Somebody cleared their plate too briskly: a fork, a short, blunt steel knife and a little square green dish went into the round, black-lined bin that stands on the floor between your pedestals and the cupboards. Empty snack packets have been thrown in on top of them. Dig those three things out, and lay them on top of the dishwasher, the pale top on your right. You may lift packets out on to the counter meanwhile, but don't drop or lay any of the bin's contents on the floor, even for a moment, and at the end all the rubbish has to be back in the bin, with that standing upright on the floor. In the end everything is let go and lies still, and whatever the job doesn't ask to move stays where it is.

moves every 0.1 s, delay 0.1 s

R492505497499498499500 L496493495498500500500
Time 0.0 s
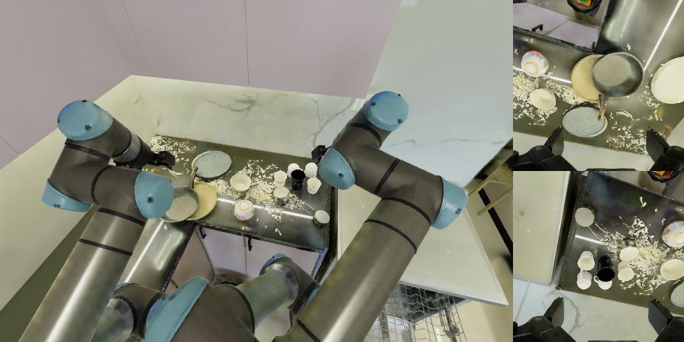C547 R556631379498588547400499496087 L418629373497588547400499497088

R484510493497496499500 L493486489496499500500
R471519488495493498500 L487475481494499500500
R464524485493491498500 L485470477492498500500
R452532480491488497500 L481464474491498500500
R446535477490487496500 L481463473491498500500
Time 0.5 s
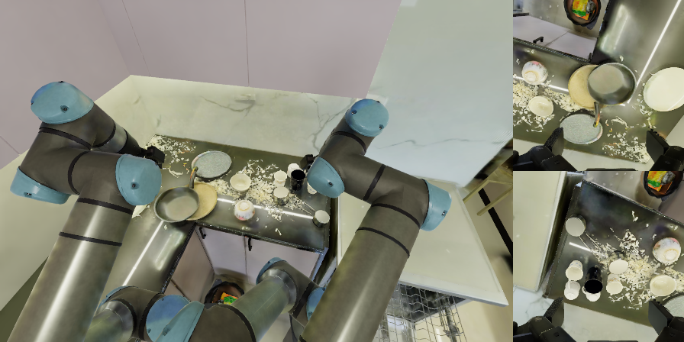C547 R545638374496591541401501487087 L413620366497592540400499495088

R440539474489486496500 L480463472491499500500
R440539474489485495500 L481463472491499500500
R439539474489485496500 L481463472490498500500
R439540475488485496500 L481463472490498500500
R440540475488485496500 L481463472490498500500
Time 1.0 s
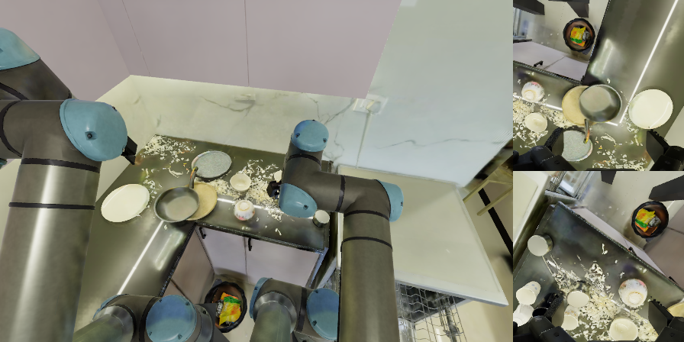C547 R519655362495597524407504464087 L405604353496597526400498492088

R440541475488485495500 L481463473491498500500
R441543475489484495500 L483467476492498500500
R441545476488484495500 L485471479493499500500
R443547477490484496500 L492484488496500500500
R444548478493485497500 L496493495
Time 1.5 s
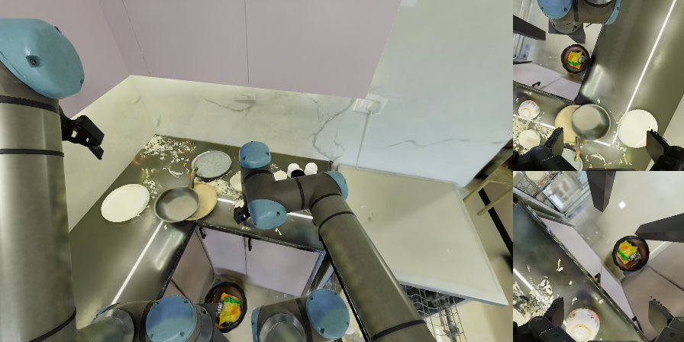C547 R492674351499600505419502442087 L397589342495599513401497490088

R446550479497485499500
R447552480499485500500
R450555481500485500500
R451557482500485500500
R456561484499485500500
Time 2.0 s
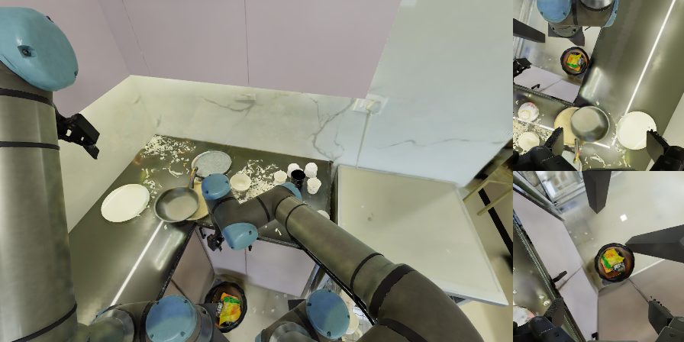C547 R468697342500600501435500424087 L397588341495599512401497490088

R460564486499485500500
R468568488500485500500
R472571489500484500500
R480574491500484500500
R484575493499483500500
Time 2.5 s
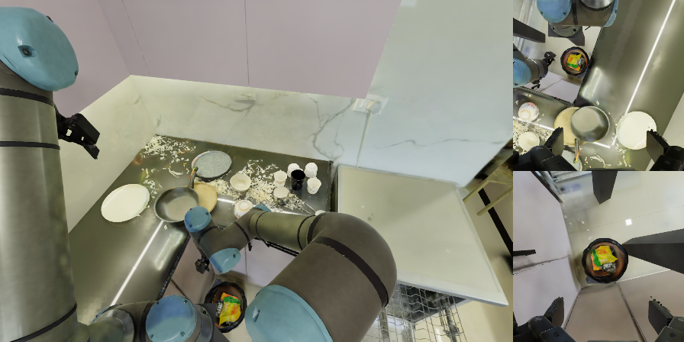C547 R452727336500600500455500411087 L397588342496599512401497491088

R490576494499483500500
R494576496499483501500
R498577496500484501500
R499577497500485501500
R500577498500485500500
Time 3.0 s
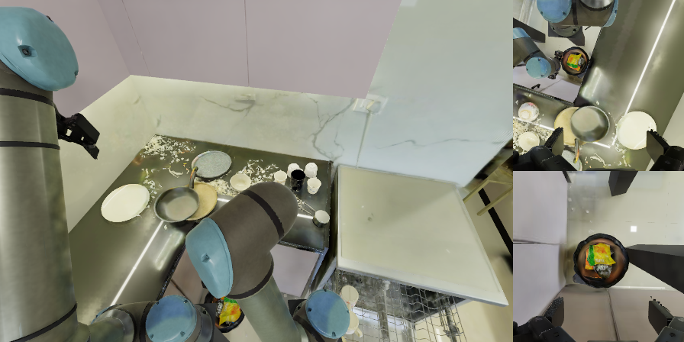C547 R448762334499600500479499402087 L397588342496599512401497491088

R500577498499485500500
R499577498499484501500
R499578498500485501500
R500578499500485501500
R500578499500485500500
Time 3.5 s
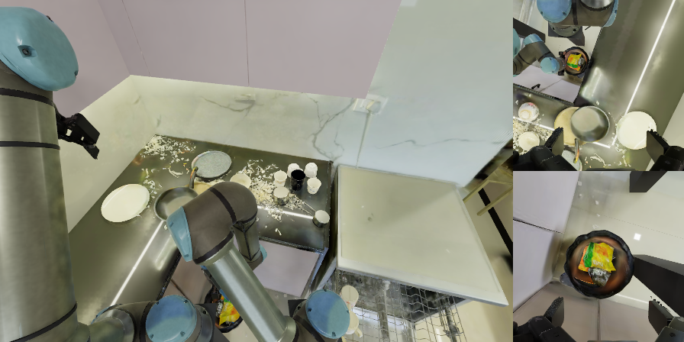C547 R448796333498600499503499400087 L397588342496599512401497490088

R500577499499484500500
R500576499500485501500
R500569498500486501500
R500563498500488501500
R500551499499490500500
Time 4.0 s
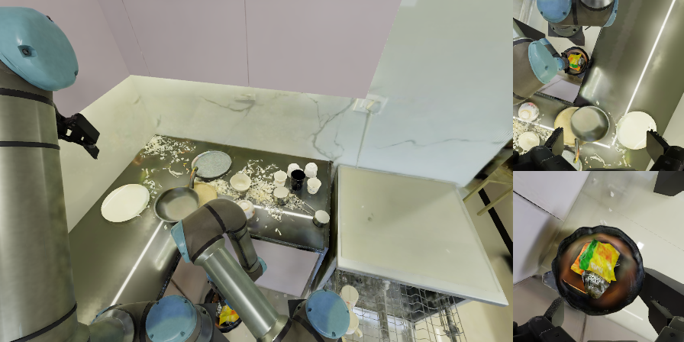C547 R448830333498600498526499403087 L397588342496599512401497490088

R500543499499492500500
R500524500500495500500
R500511499
hold
hold
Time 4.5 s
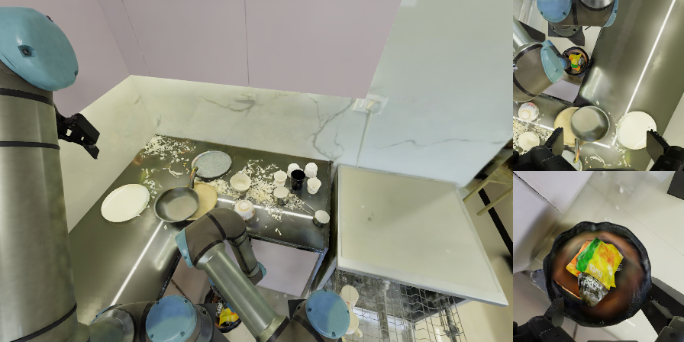C547 R448843332498600498535499406087 L397588342496599512401497491088

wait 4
R498508503500509501491
R495517506499518502491
R491529510499531504475
R489535512499537505484
R488540513500542505468
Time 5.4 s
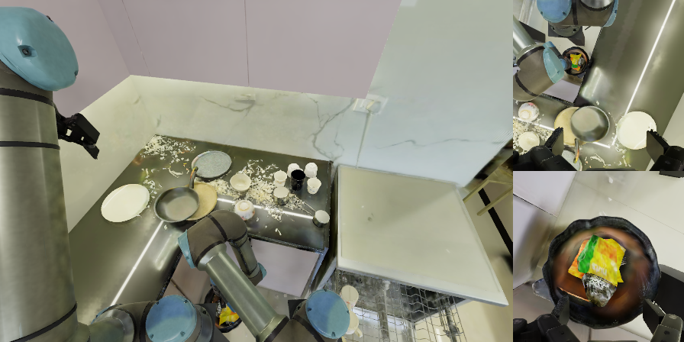C547 R445850334494600498511499401071 L397588342496599512401497491088

R488540513500542504483
R488540513500542504468
R489539513500542504481
R489540512500542505469
R489539512500542505483
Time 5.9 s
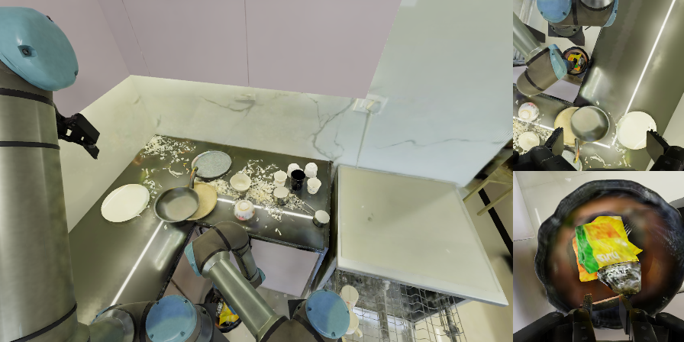C547 R440868340488599504447497415031 L397588342496599512401497491088

R489540511499540506470
R490540511499539506485
R490545509499524504486
R490549508499510502500
R491545506
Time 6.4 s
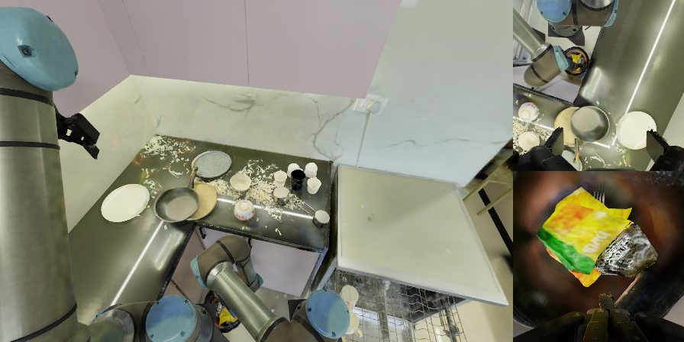C547 R435887345484598511411491454001 L397588342496599512401497491088

R493539504498500502500
R497522502
R499510500
hold
hold
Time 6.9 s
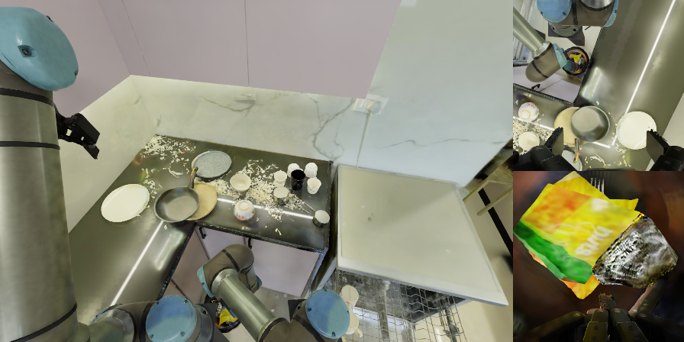C547 R433899347482598510412489454001 L397588342496599512401497491088

hold
R498509502
R497519504501500499500
R497526504
R498525502
R498521501
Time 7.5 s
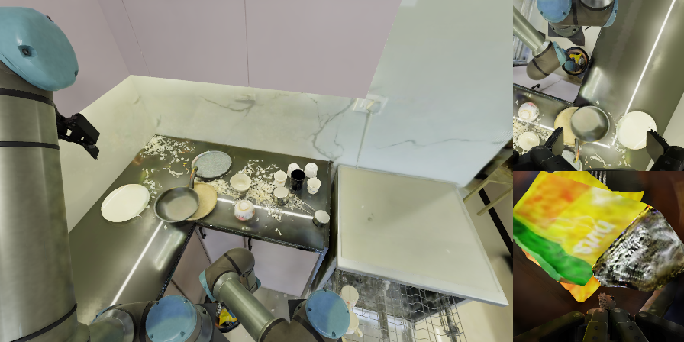C547 R432905348483598511412490454001 L397588342496599512401497491088

R497519502
R500512496496497497500
R502506492492495495500
R503501486489493494500
R501499487489493494500
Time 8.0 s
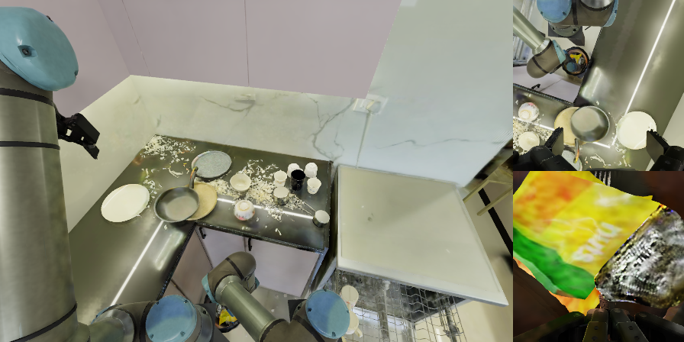C547 R432912346487599504413490452001 L397588342496599512401497491088

R500496485487490493500
R498492484485486493500
R497487485483484493500
R498484488483484493500
R505485493489482495500
